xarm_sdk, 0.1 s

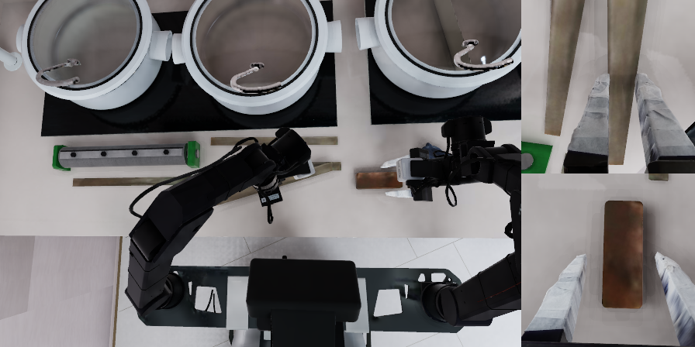R 261 -200 51, -2 71 -70, 100 2 0, 59. L 249 72 38, 0 1 -100, -95 -30 0, 21. Camera 149 -2 851, 15 11 -98, 2 -99 -11
right.set_servo_cartesian([260.7, -200.3, 50.8, -179.6, -45.3, 91.0])
right.set_gripper_position(500)
left.set_servo_cartesian([248.8, 71.8, 37.9, -179.9, 0.3, -72.7])
left.set_gripper_position(179)

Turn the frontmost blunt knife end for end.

right.set_servo_cartesian([260.6, -200.1, 51.1, -179.4, -45.3, 90.9])
right.set_gripper_position(506)
left.set_servo_cartesian([246.8, 70.1, 38.9, -179.9, 0.3, -47.3])
left.set_gripper_position(0)
